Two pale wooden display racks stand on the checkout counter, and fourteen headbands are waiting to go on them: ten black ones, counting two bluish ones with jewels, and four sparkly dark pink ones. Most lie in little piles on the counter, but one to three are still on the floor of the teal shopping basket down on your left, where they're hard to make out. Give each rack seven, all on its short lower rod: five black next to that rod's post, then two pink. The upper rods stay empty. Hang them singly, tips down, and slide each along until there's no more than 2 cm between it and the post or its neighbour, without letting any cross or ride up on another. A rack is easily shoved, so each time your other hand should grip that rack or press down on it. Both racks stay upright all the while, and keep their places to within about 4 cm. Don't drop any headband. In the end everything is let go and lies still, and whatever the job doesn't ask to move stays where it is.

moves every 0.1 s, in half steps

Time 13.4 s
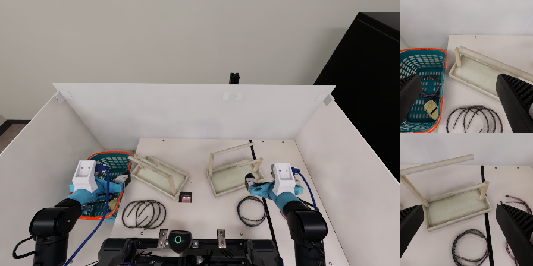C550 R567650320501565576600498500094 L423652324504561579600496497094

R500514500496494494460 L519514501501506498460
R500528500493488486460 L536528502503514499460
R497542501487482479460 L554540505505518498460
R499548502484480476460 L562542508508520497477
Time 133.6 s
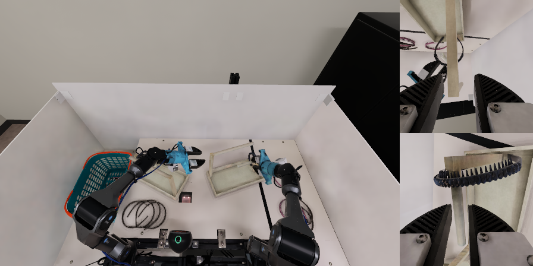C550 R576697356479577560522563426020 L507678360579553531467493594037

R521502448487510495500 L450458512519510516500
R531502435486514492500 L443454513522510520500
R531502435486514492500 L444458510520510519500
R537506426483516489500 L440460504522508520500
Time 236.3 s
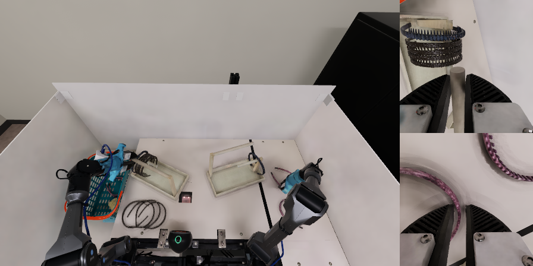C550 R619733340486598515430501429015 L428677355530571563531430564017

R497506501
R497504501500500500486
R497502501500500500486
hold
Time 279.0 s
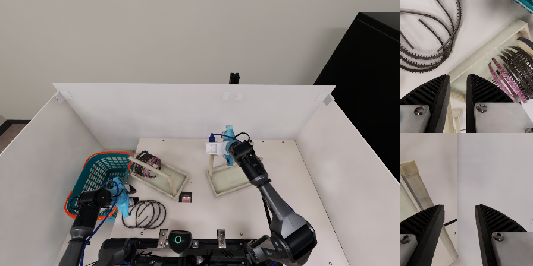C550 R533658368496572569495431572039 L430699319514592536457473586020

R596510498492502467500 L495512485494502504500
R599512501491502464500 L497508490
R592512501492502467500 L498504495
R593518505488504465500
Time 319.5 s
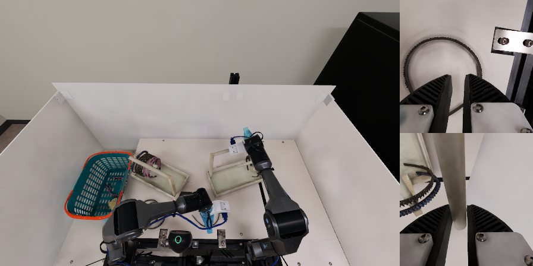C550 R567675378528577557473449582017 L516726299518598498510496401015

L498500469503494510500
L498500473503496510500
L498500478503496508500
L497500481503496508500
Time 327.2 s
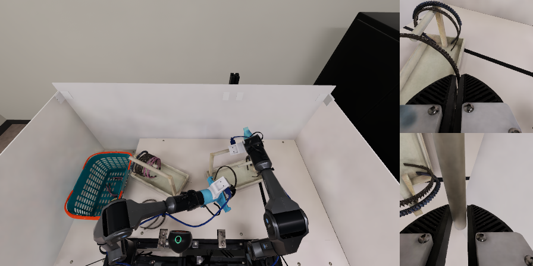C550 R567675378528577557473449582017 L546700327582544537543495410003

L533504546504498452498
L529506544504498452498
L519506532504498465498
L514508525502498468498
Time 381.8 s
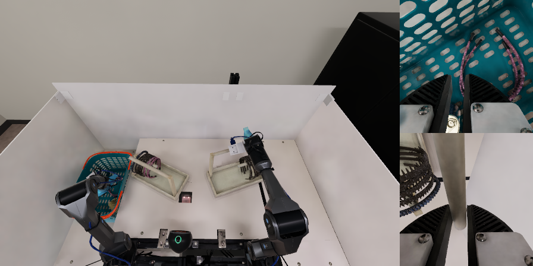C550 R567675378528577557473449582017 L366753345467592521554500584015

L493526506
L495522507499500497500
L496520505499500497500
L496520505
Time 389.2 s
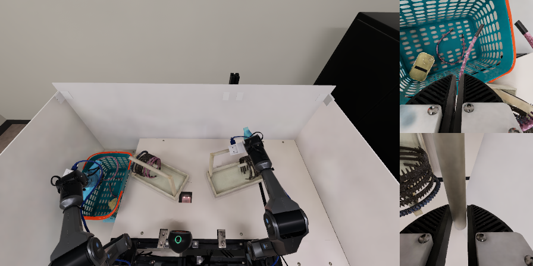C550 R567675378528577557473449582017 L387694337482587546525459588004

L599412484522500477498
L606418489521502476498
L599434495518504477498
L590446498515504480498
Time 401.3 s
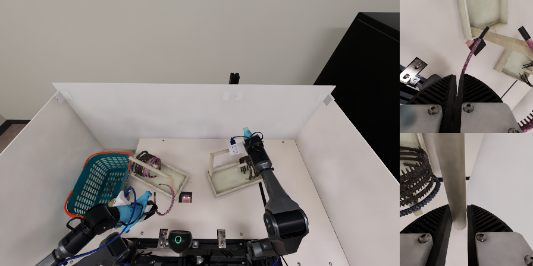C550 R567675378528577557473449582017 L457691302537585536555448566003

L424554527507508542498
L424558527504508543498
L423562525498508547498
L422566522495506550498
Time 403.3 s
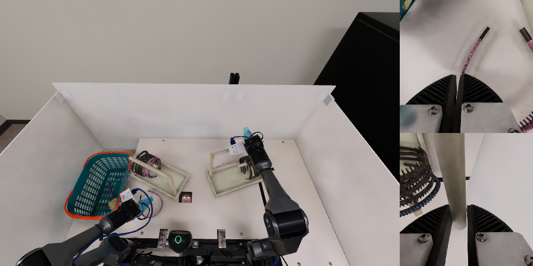C550 R567675378528577557473449582017 L430729310483595527579497562003

L486524492498500506499
L486522492498500506499
L486524492498500506499
L486522492498502506499
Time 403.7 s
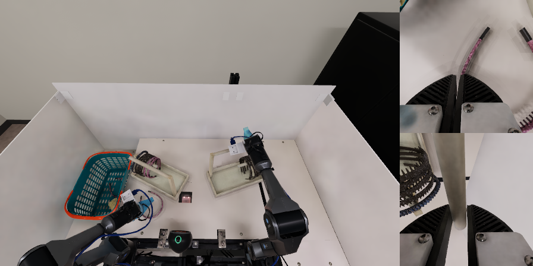C550 R567675378528577557473449582017 L429732310482595527579497562003

L486516492496502505499
L486510492495502507499
L486508492495500507514
L488508493496500505514
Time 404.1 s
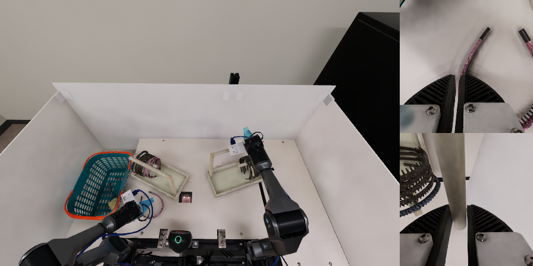C550 R567675378528577557473449582017 L429733310482595527579497562010

L486508492498500506509
L488506493
L491504494
L495502496
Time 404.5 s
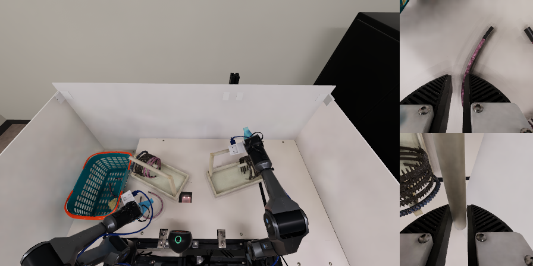C550 R567675378528577557473449582017 L428734309480595526579500561015

hold
hold
hold
hold
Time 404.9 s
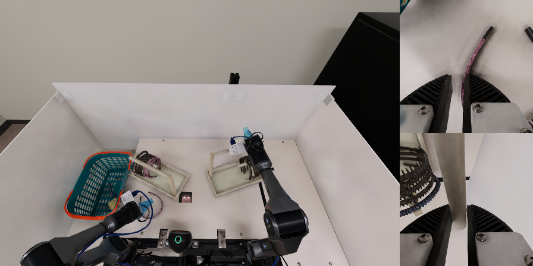C550 R567675378528577557473449582017 L428734309480595526579500562015

hold
L502480501
L502462501
L500448500497504501500
L503442499497508501500
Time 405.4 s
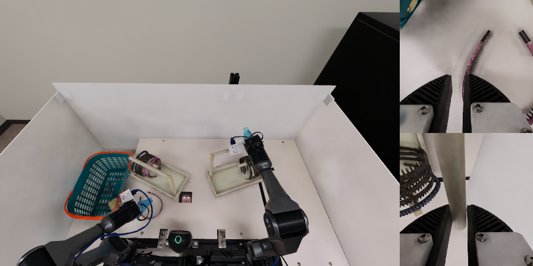C550 R567675378528577557473449582017 L427729309479594526580501560015

L503446497496520505500
L504450495493528506500
L505460498493538508500
L506468500492542510500
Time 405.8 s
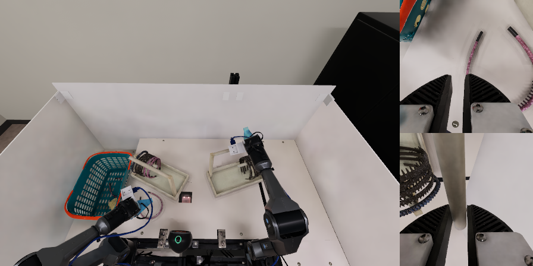C550 R567675378528577557473449582017 L427723309479594526588508546015

L505476504492546510500
L506480507493546508500
L505482509493546508500
L505484509493546508500
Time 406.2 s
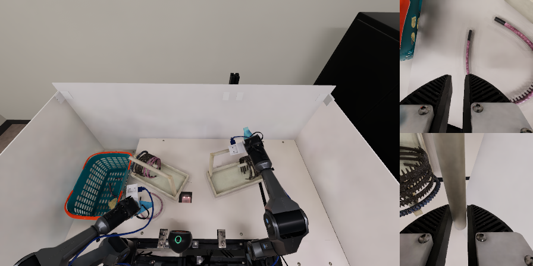C550 R567675378528577557473449582017 L428721310479594526597516520015

L505486509493546508500
L505488509493546506500
L507488509493546506500
L508488512493546506500
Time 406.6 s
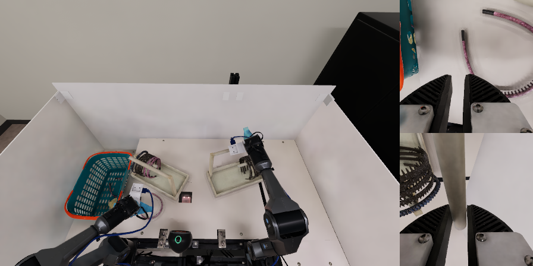C550 R567675378528577557473449582017 L427721310480594526597523493015

L510488513493546506500
L510490513496546505500
L512492513496546505500
L513492516496546505500
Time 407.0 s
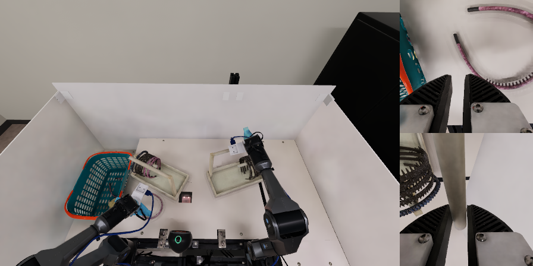C550 R567675378528577557473449582017 L426721311481595526590527466015

L511492515494546504500
L511492515494546504500
L513494516494548504500
L515494517496548505500
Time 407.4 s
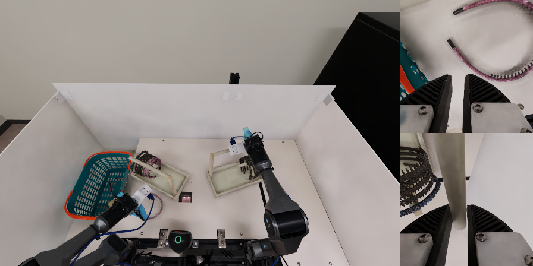C550 R567675378528577557473449582017 L426721312484595526576529442015

L515494517496546505500
L515494517495546507500
L513494516495546507500
L513494516495546507500
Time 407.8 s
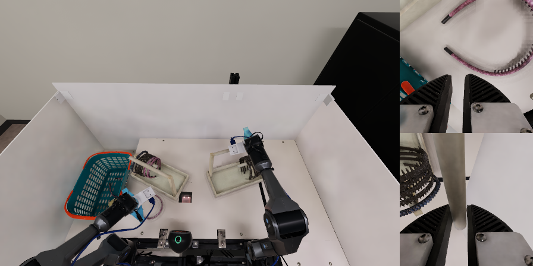C550 R567675378528577557473449582017 L426721313485595527556530423015

L513494516494546504500
L513494516494546504500
L514494514494548504500
L515494515496548505500
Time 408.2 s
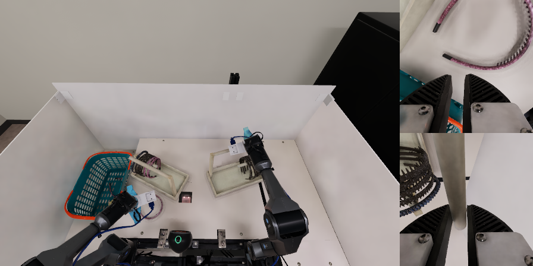C550 R567675378528577557473449582017 L426721314487596525532528410015

L515494517495546507500
L515496517495546507500
L513494516496546505500
L513494516496546505500
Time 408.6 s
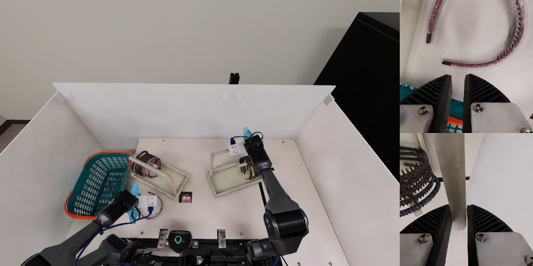C550 R567675378528577557473449582017 L427722316487596523505524403015

L513494516496548505500
L513496516495548507500
L513496512495546507500
L513496510496546505500
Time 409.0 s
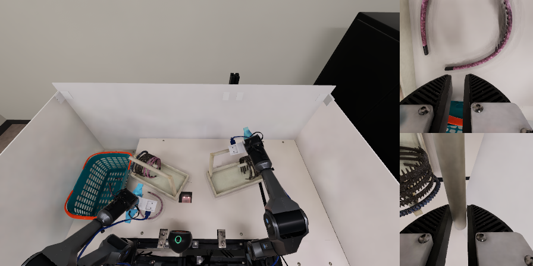C550 R567675378528577557473449582017 L427722317488597522478519404015

L511496505496546505500
L511498500496546505500
L510502491496546505500
L509504484496546505500
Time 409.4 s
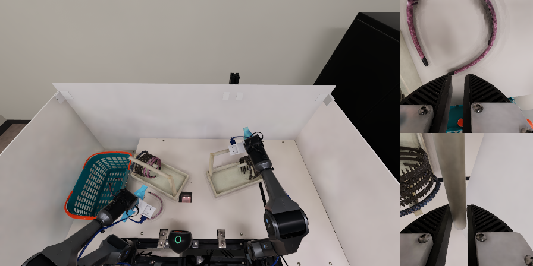C550 R567675378528577557473449582017 L427723316489597521452513413015

L508506475496546505500
L507506473496546505500
L508502480497532501500
L508504480498524499500
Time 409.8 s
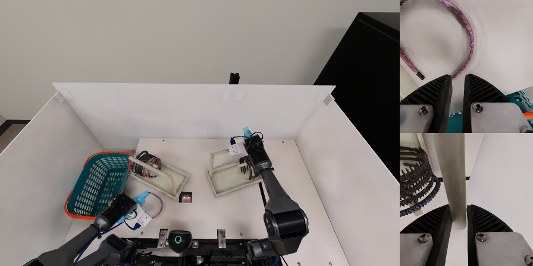C550 R567675378528577557473449582017 L427724313489597521434509426015

L508504480498520499500
L506504479498520499500
L506502485498516499500
L506502485499514497500
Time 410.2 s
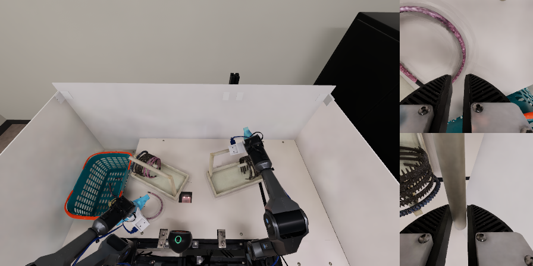C550 R567675378528577557473449582017 L427725310490597520427507432015

L507502483499514497500
L506504481498514499500
L507502483500514500500
L505500487501508498500
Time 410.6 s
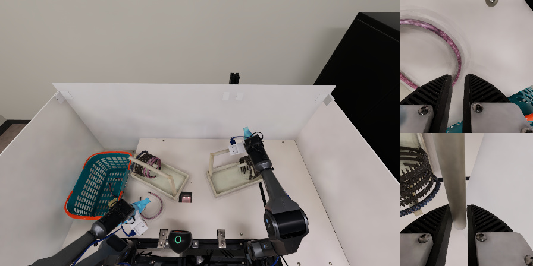C550 R567675378528577557473449582017 L427726308491597521422506438015

L505498493
L503498497
L505496498
L505496498
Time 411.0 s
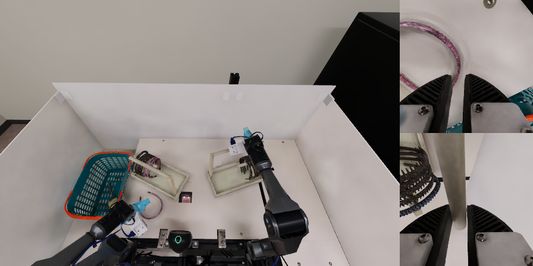C550 R567675378528577557473449582017 L427726308491597521421506438015

L503496497
L503498499
hold
hold
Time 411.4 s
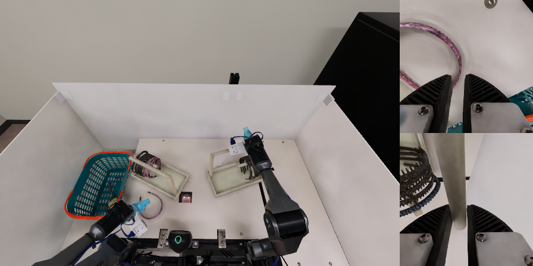C550 R567675378528577557473449582017 L428726308492597522421507439015

hold
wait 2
L500516500496500505500
L503532499491502511500
L502540501494502510500
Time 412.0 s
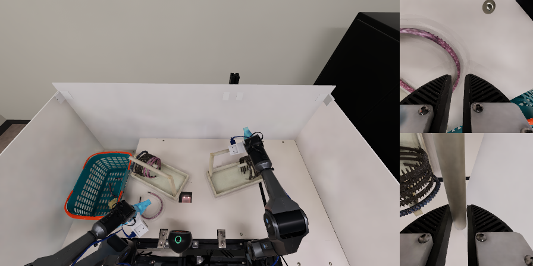C550 R567675378528577557473449582017 L428729307490598518421504439015

L500542504498502506500
L500532506
L500526506
L500516506
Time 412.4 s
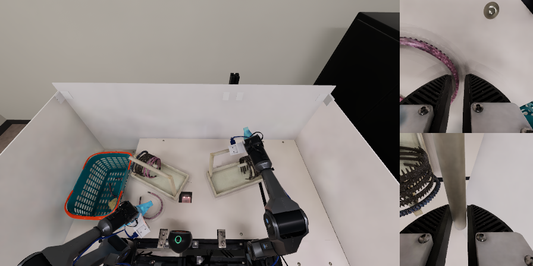C550 R567675378528577557473449582017 L429733307490598518420503440015

L498508504
L498504504
L497504503
L497504503
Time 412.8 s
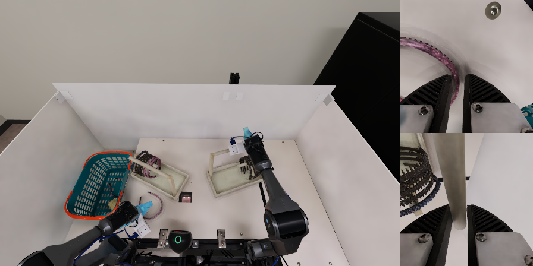C550 R567675378528577557473449582017 L429734307490598518420503440015

L497504503
L498502504501500503486
L499502502499500502486
hold
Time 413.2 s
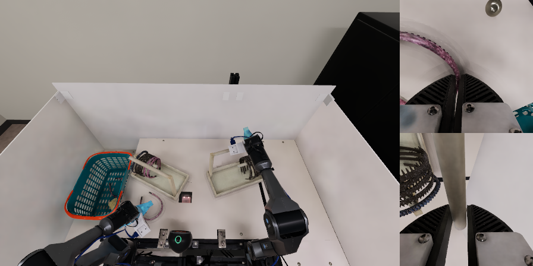C550 R567675378528577557473449582017 L428734307489598519421502439004

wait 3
L502494501
L500486500
L500478500
L502472501
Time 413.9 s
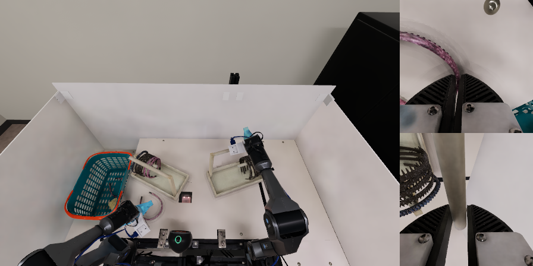C550 R567675378528577557473449582017 L428733307488598518420501440004

L502464501
L503458499
L503450499
L503446497
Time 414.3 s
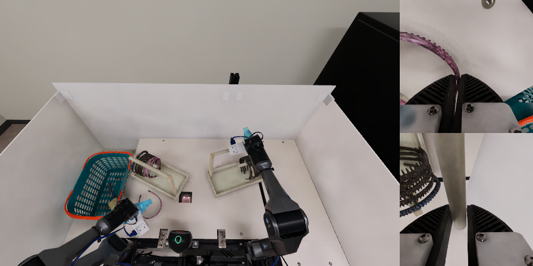C550 R567675378528577557473449582017 L428728308487598518420500440004

L503460497
L503476497
L504486495
L505488498
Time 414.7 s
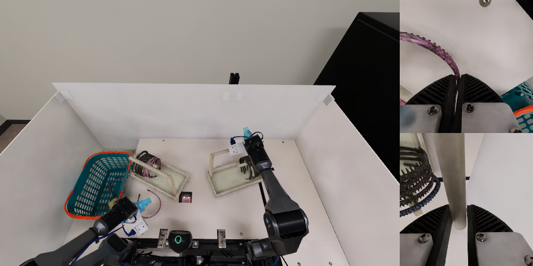C550 R567675378528577557473449582017 L427725307487598517420500440004

L505488498
L506488500
L504492500
L503496499
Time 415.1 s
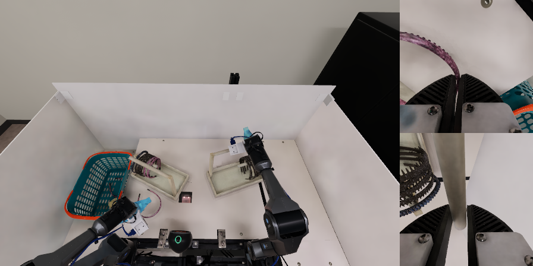C550 R567675378528577557473449582017 L428724307488598518420501440004

hold
hold
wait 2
L494480510506492496498
L488460519513486490498
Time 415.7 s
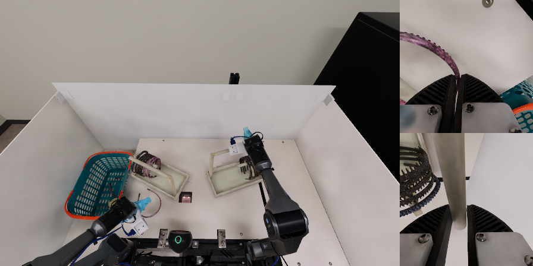C550 R567675378528577557473449582017 L428722308489598519421503438004

L479440526519478486498
L472432525522474483498
L470426520523470481498
L471424518525470480498
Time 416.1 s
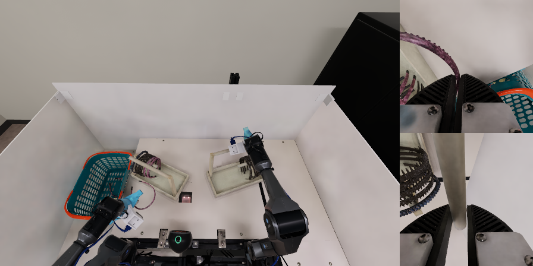C550 R567675378528577557473449582017 L424710312495595531433520429004

L478422517526470478498
L484420517529472477498
L498418521527474476498
L505418524525476476498
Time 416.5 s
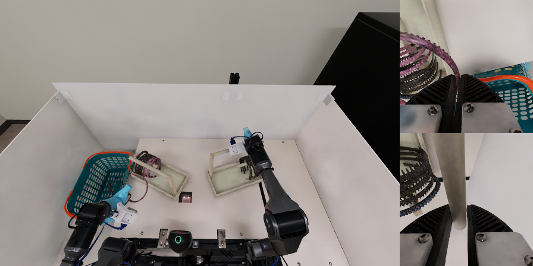C550 R567675378528577557473449582017 L422696315501589546448539424004

L515424526523480475498
L522430526519482475498
L537426530517482470498
L549420533516484466498
